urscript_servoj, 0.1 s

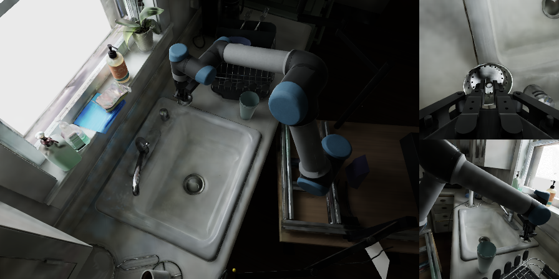R joints -212 -59 81 -112 -90 178, 650 -248 96, 0 0 -100, 50 87 0, 12. Camera 475 498 1142, 3 -45 -89, -100 -8 0
servoj([-3.7008, -1.0332, 1.4100, -1.9518, -1.5679, 3.1057])
rq_move(220)

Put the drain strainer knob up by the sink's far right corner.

servoj([-3.8008, -0.8932, 1.2781, -1.9574, -1.5683, 3.0056])
rq_move(255)
